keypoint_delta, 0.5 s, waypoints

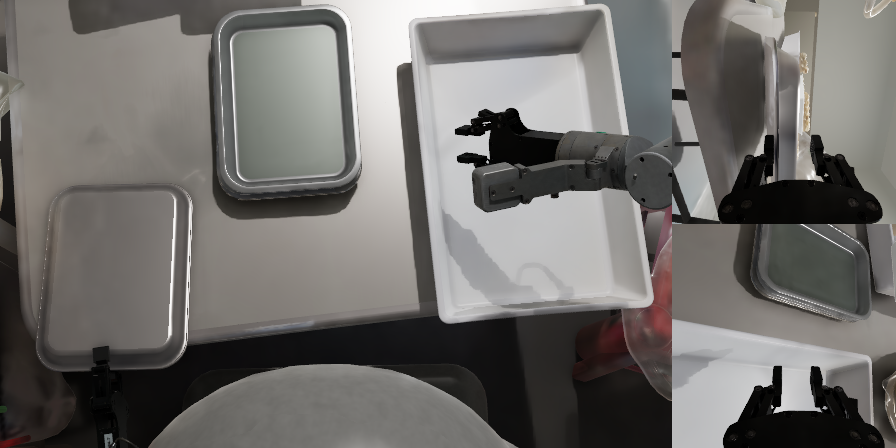R 158 1070 317, -69 67 30, -13 -51 85, 26. L -274 1136 67, -15 9 98, -1 -100 9, 33. Camera 1200, 0 98 20, 100 0 0

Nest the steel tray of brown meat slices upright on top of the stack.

R598503526475480481472472487 L499443531501473492500448507
